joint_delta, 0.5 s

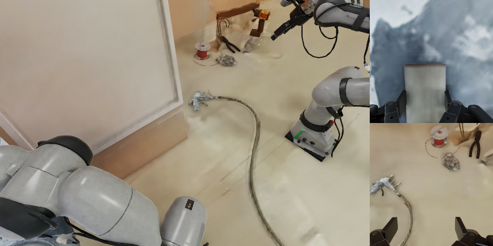R joints -6 -64 -5 -159 0 123 -9, 345 -498 399, 48 0 -88, -2 -100 -1, 90. L joints 27 44 8 -96 -8 138 4, 565 809 -1, 0 -1 -100, 55 -83 0, 61. Camera -89 489 945, 47 -42 -78, -67 -74 0

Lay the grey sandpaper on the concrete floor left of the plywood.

L499497500492501505499474
